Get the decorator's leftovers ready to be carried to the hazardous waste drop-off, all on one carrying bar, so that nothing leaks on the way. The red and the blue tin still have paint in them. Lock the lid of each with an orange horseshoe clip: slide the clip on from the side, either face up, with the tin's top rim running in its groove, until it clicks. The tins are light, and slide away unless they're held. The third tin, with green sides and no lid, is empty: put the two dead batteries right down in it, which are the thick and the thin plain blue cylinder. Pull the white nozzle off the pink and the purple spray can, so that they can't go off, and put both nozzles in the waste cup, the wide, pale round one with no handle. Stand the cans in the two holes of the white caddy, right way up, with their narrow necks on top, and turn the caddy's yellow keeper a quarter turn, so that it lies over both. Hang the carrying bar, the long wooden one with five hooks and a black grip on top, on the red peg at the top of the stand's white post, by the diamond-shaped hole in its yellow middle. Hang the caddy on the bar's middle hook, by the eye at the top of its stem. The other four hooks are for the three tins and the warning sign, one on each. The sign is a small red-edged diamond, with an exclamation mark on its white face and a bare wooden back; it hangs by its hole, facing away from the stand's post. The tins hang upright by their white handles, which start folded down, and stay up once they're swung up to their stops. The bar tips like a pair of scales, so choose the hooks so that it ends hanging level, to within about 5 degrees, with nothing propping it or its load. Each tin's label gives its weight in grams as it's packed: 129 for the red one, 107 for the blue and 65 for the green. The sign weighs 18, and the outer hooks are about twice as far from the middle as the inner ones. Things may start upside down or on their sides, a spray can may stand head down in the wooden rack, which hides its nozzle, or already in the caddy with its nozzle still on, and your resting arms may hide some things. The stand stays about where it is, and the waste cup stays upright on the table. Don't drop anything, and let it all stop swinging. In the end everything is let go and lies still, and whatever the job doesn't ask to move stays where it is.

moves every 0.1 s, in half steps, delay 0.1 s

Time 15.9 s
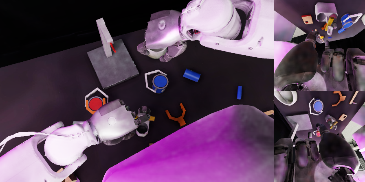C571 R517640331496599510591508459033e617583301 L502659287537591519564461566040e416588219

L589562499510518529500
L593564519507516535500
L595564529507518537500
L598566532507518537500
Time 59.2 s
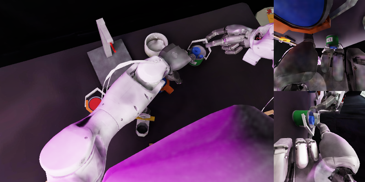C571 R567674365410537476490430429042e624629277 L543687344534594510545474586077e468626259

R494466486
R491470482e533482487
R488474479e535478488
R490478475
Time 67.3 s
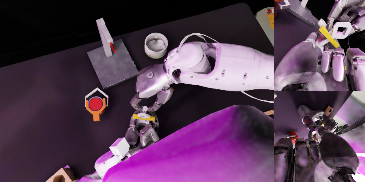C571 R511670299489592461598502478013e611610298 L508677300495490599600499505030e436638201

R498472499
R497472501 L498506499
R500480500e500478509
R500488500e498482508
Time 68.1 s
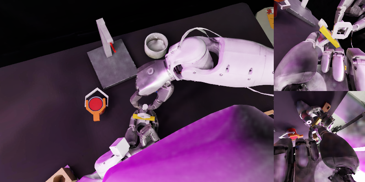C571 R511664299489591461598502478013e611606299 L508678300494491599600500506030e436638201

L500500500500500500527
L500500500500500500514
hold
hold
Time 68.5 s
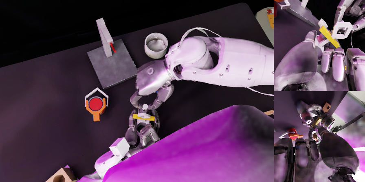C571 R511664299489591461598502478013e611606299 L508678300494491599600500506052e435638201

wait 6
R504504515501506498490 L501496485
R505506531501512498490 L502492470
R510510565504526497490 L500488451
R516514595505538494490 L502484436
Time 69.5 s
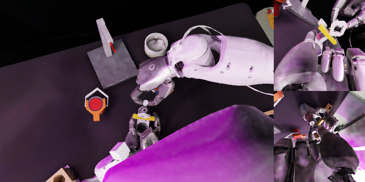C571 R512665305487592463596502471013e612606299 L508676295494491599600500505052e434637198

R520516610505542494490 L485482444508490511500
R521518615505544494490 L467480457516480521500
R522518618507546495490 L449474459528466534500
R521518617507546495490e486496506 L432468458536454544500
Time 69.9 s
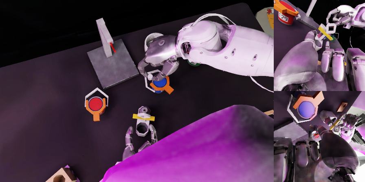C571 R515668329481594472581499441013e612606299 L504672284485480597598511518052e431633191

R519518616507546495490e477496511 L424466445534452544500
R518516618507546495490 L424466433532454540500
R518516609504542495490 L422466424525456535500
R515516601504540495490 L418468417522458533500
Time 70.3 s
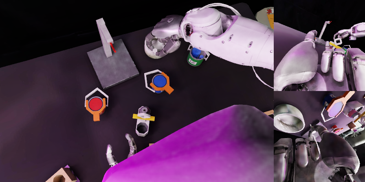C571 R518672351477596484558500419013e608606300 L490666273466451580581529552052e432631184

R509512569504528495490 L421468412519462534500
R503506539504514497490 L424468409515466532500
R500502518502506501490 L433466409512472535500
L436466404510476543500e569446369
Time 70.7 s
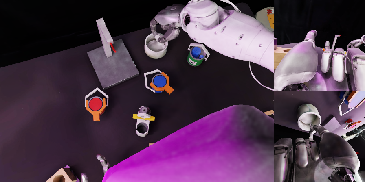C571 R520674368477597492539501408013e601608301 L472658253461429558550537578052e435624168

L457462419508486557500e566442392
L481460439504496569500
L495474464499502575500
L508490484493506581500e551470456
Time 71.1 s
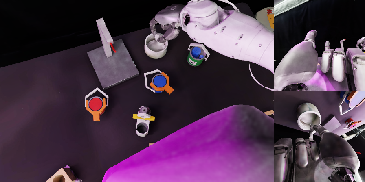C571 R520674368477597492539502408013e601608301 L465650238495415552524549584052e447614147

L514506498489508581500
L517518506487508581500
L510520507487506581500e536486477
L500520504487502581500e545484473
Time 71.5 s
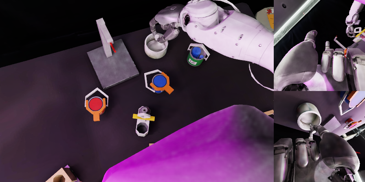C571 R520674368477597492539502408013e601608301 L468654238548433557493561579052e454608141

L473522500483494581500
L449522495481488580500
L433524492482484578500e551486478
L419524492484482579500e566504479
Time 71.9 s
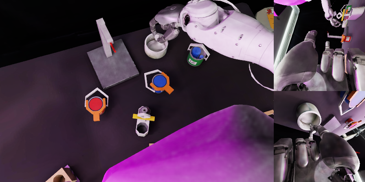C571 R520674368477597492539502408013e601608301 L459659237573481566452554569052e461603136

L415524492484480579500
L418522491482480578500
L427520491484482570500e540514495
L435518492488484561500e538526499
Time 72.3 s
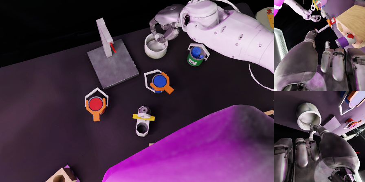C571 R520674368477597492539502408013e601608301 L440664235558532575419522554052e470603133

L453512495493490541500
L472508498495494524500
L487504500497496512500
hold
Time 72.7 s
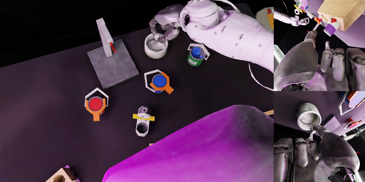C571 R520674368477597492539502408013e601608301 L431667234542550576412501547052e475606133

hold
hold
R502510501 L503510499
R502522501 L503520499
R498532499501500498490 L500528500
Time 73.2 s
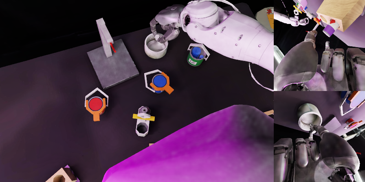C571 R520676368476597492538502408013e601609301 L431668234541551576412501547052e475606134

R498536499 L502532501502502501500
R499532497 L502528501
R499526497 L502524501
R498514499 L500514500499500502466
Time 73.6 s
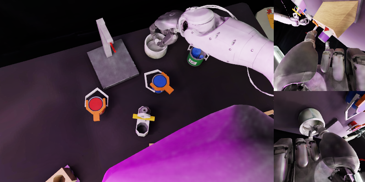C571 R520683368477597492538502408013e598611300 L431674234541550576412500548052e474610135

L499502502499500502466
L499500502500500500490
L500500500500500500492
L500500500500500500492
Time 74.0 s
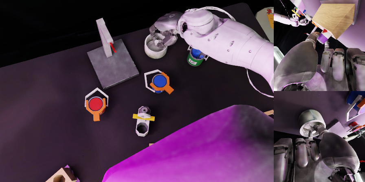C571 R520684368477597492538502408013e597612300 L431675234541551576412500547030e473611135

L500500500500500500492
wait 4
R500500500500502500514
R500500500500502500514
R502500501500500500509
hold
hold
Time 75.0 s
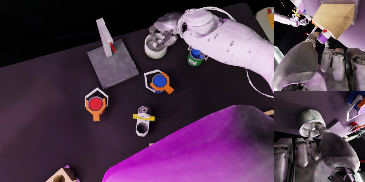C571 R520684368477597492538502408022e597612300 L431675234541551576412500547030e473611135

hold
hold
hold
hold
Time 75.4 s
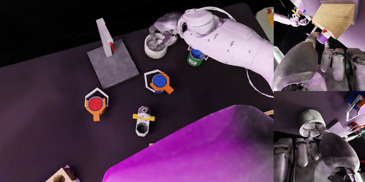C571 R520684368477597492538502408022e598612300 L431675234541551576412500547030e474610135

hold
R500484500 L500484500
R500468500 L500468500
R498454495 L501448498
R497444487498500499500 L501430498
R493450456496494500500 L500434500
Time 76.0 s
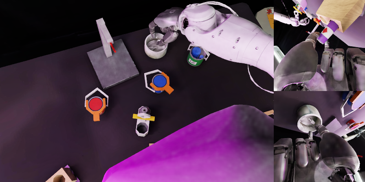C571 R520676367477597492538502408022e601609301 L431666234541551576412500548030e475606133

R484458428493488501500 L501440503
R481456408491486500505 L502462532505504494490e505520504
R476450395490484502505 L501484561508506488490e479554516
R477450393490484502505 L507488590512506484490
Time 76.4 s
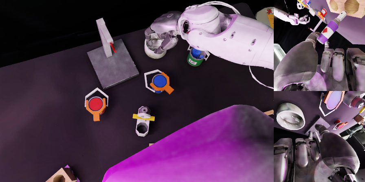C571 R516665350478596485547497412024e610605300 L431656239544547576413502549030e476605133

R477450393491484500500 L514486607516508481490
R478454400491486500500e519478498 L534486604517510479490
R479458407491486500500e513478502 L553488597518510478490
R485470435494490499500 L570490588520510477490
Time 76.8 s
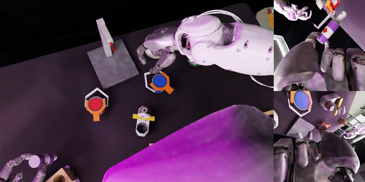C571 R511654327479595476557492418028e615602299 L437654261554531578417509555030e465619141

R493482461496494500500 L585492582520510477490
R498492481 L588492579519508476490
R500498496 L589490577519510476490
L591490578520510477490
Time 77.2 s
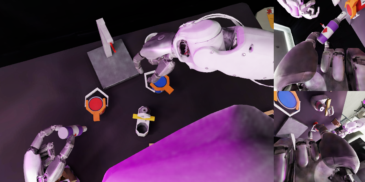C571 R509651320480594473560490421028e616600299 L456652279564508577423515562030e462632152

L591492578520510477490
L591490578520510477490e513562578
L591490578520510477490e519556583
L585490573518508478490
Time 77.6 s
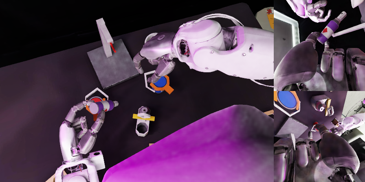C571 R509651320480594472560490421028e616600299 L476651297569485571431518570030e466646168

L580490568517508479490
L557492548513506486490
L533494527509504491490
L514498512503502495490
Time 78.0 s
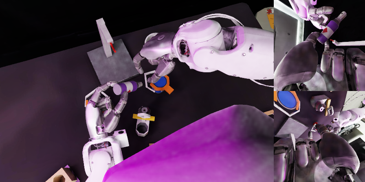C571 R509651319480594472560489421028e616600299 L491649309569469565437519576030e473655182

L503498504
hold
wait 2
R497508496
R493516492
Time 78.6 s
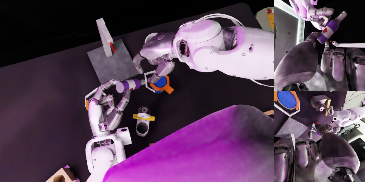C571 R509651319480594472560489421028e616601299 L492649310569467564438519576030e474655183

R489522490
R486526488501500503500
R487524489
R491520491
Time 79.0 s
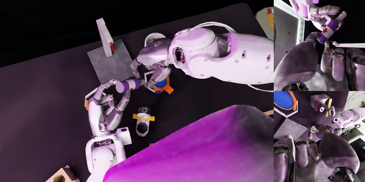C571 R507656317479594472560490421028e614603299 L492649310569467564438519576030e474655183

R495510496502498501477
R498502499502498501477
R500500500500500500495
R499500502500500500495
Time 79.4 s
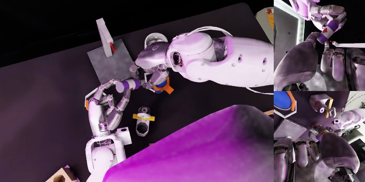C571 R506658316479594473561491421014e614604299 L492649310569467564438519576030e474655184

R500500500500500500495
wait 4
R505506504
R510510507
R515514510
R515516510
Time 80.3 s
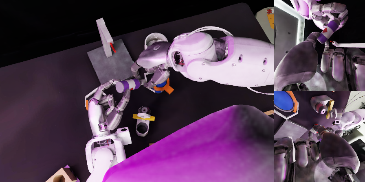C571 R507659317479594473561491421014e614604298 L492649310569467564438519576030e474655184

R513514509
R513512506
R507506504
hold
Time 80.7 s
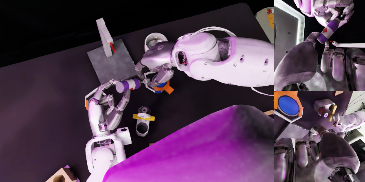C571 R510662319479594473561491421014e616604298 L492649310569467564438519576030e474655184

hold
hold
R504508511
R509516522
R515526543500504500490
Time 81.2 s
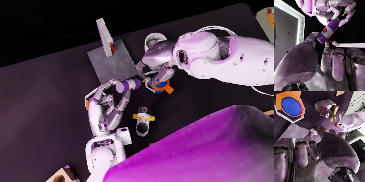C571 R511663321479594473561491421014e616604298 L492649310569467564438519576030e474655184

R517532560503506499490
R519526583507510499490
R520520604510516498490
R520516610512520499490
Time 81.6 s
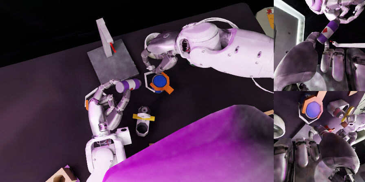C571 R515669337478595478555493417014e613605298 L492649310569467564438519576030e474655184

R517516611512520499490
R517516602510518498490
R515514592509516500490
R509510564506510501490
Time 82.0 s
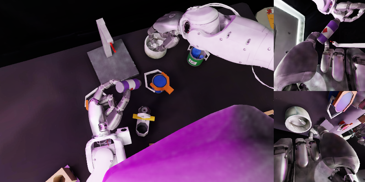C571 R519673360477597489542500409014e606606300 L492649310569467564438519576030e474655184

R504506538503506499490
R501502516
hold
hold
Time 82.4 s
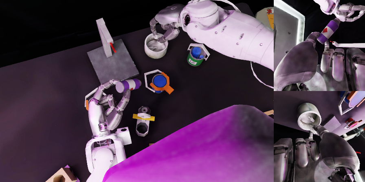C571 R520674368477597492538502408014e601607301 L492649310569467564438519576030e474655184

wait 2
R500512500
R500522500
R498532499
R500538500
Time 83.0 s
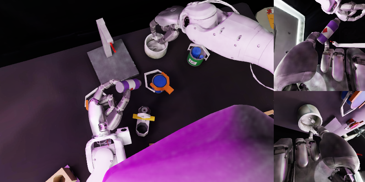C571 R520677368477597492538502407014e600608301 L492649310569467564438519576030e474655184

R498534499
R498528499502498501490
R498514499
hold
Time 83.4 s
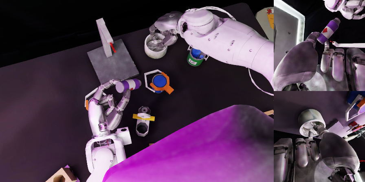C571 R520684368477597493538502408014e597611301 L492649310569467564438519576030e474655184

hold
hold
R498500499500500500514
R500500500500500500513
R500500500500500500509
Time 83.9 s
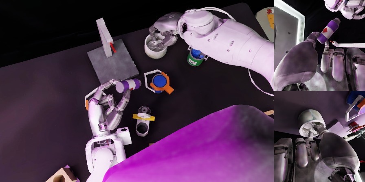C571 R520684368477597493539502408017e597611300 L492649310569467564438519576030e474655184

hold
hold
hold
hold
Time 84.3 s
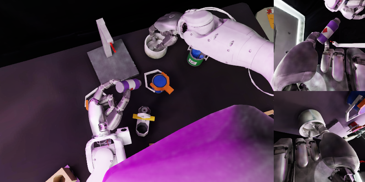C571 R520684368477597493539502408022e597611301 L492649310569467564438519576030e474655183

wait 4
R507488504 L496502498499500493490
R516476508 L490504497495500487490
R523464507 L476506495488500470490
R525456503499498502500 L466508492483498454490
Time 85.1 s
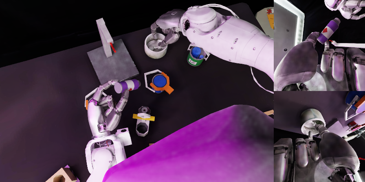C571 R522680369477597493539503408022e600610301 L490650310566463565440527575030e476655182

R509458478503494508500 L459512489478498440490
R489462450506490514500 L451514487476500430490
R479456429508484520500 L448514488477500429490
R472446413510480525500 L448514488474498430490e514492476
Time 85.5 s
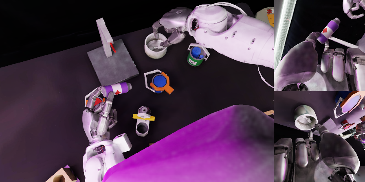C571 R522671361469595494545509411022e610607299 L482652307544448573462564567030e481654177

R470446407512480526500 L457512488478500440490e505492480
R470448407512480526500 L463510489483500449490
R463448408512482530509 L474506494488498465490
R456450409514482536509 L486504497492500480490
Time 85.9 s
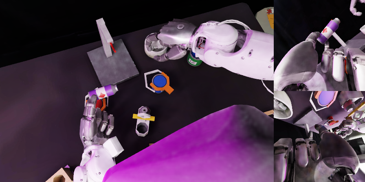C571 R515659340451587496554527421024e622606294 L473653305520446582494583556030e484653173

R446458411515482541519 L494502499496500489490e488498497
R439462412516484546516 Le486498497
R432466411516486546511e479532498
R428472411516488544506e463538502
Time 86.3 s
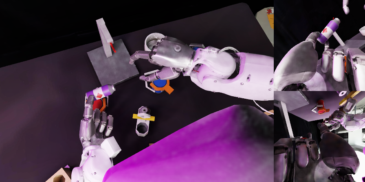C571 R502650321426567498550554433045e623612291 L472653305516447583500584554030e483652173

R431478419515492541500
R433484427513494537500
R452490448508496524500
R471494468505498513500
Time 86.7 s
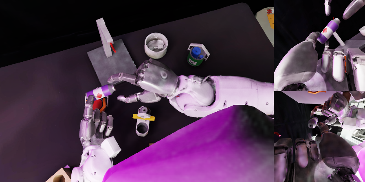C571 R488646305410543499535574443048e615621290 L472653305516447583500584554030e483652173

R486498487501500507500e491524487
R497500496e499516488
hold
hold
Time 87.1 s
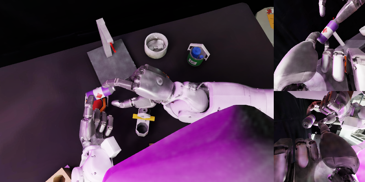C571 R485646302408538500532576443048e612625289 L472653305516447583500584554030e483652173

hold
R497508505
R497516512501498498500
R495518515
R491520518e486522488
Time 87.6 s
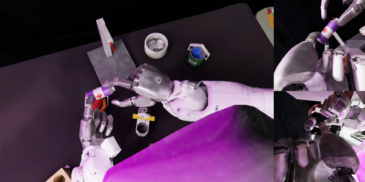C571 R485648304408539499533576444048e611625289 L472653305516447583500584554030e483652173

R492518516e487526485
R494516513501498498500
R496508507501498498470
R499502502500500500470
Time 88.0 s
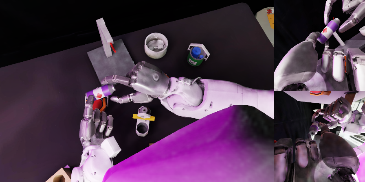C571 R484651307408540499534576445040e608628287 L472653305516447583500584554030e483652173

R500500500500500500490
R500500500500500500492
R500500500500500500492
R500500500500500500492
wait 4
L498500499500500500523
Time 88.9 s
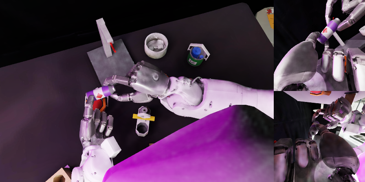C571 R484652307408540498534576445030e608628287 L472653305516447583500584554030e483652173

L498500499500500500523
L500502500500500500513
hold
hold
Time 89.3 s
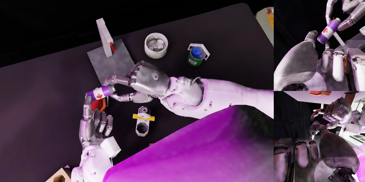C571 R484652307408540498534576445030e608628287 L472653305516447583499584554047e483652173

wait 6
L487500498
L476500499
L456500499
Re501516485 L440500495
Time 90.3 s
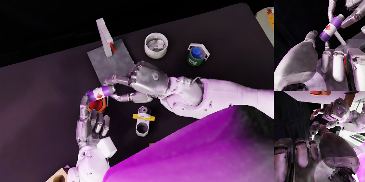C571 R484652307408540498534576445030e608628287 L468653304516447583500584554047e481652173

R504502493504498493490e509512487 L430498484
R506504483506496487490 L426498475
R517504470518492473490 L445502480
R524506452525486459490 L469502487e474490489
